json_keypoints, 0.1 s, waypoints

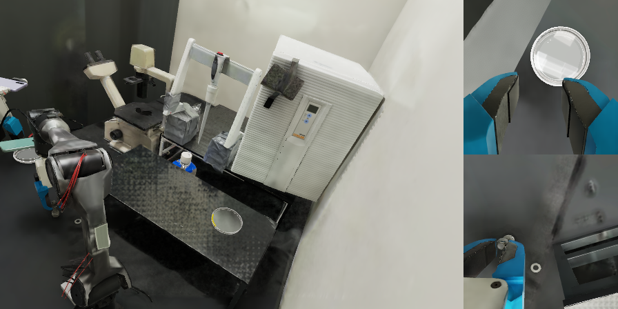R 155 59 56, 5 10 -99, 91 -42 0, 16. L 250 382 97, 27 13 -95, 39 -92 -1, 45. Camera -242 -525 782, 82 19 -54, 38 -88 27
{"right": {"points": [149.3, 47.3, 174.8, 138.8, 66.7, 55.5, 171.5, 51.6, 55.6]}, "left": {"points": [217.3, 367.3, 211.4, 262.5, 352.7, 96.6, 237.6, 412.2, 97.3]}}

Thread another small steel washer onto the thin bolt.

{"right": {"points": [147.5, 45.2, 165.9, 133.0, 64.2, 46.4, 171.3, 46.8, 46.4]}, "left": {"points": [217.7, 366.9, 211.5, 263.1, 353.2, 96.7, 238.0, 411.9, 97.5]}}
